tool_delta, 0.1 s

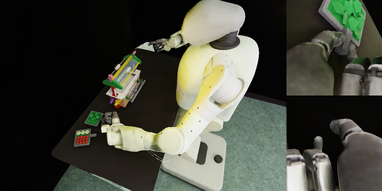R 53 680 1144, -98 5 -22, 11 -75 -65, 26, tips -32 -79 199, -28 -109 198, -15 -76 100, 4 -80 92, 22 -87 79. L -256 837 508, -89 34 31, 30 -7 95, 12, tips -30 94 190, -30 113 190, -12 79 98, 5 80 91, 24 86 80. Camera 863, 0 76 65, 100 0 0

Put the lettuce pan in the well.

R500500500500500500502t500500500i500500500l500500500 L507500497500500500488m500500500r500500500
